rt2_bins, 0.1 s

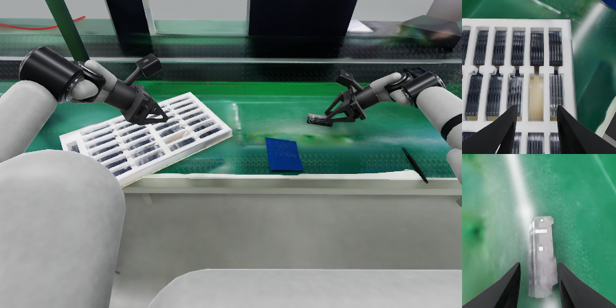R 647 -249 33, 17 68 -71, 97 -25 0, 34. L 535 234 116, 39 -55 -74, -81 -58 0, 37. Base. Camera 64 59 457, 70 0 -72, 0 -100 1

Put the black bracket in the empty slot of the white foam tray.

0 129 124 128 127 128 126 154 128 128 128 128 128 128 149 128 128 128
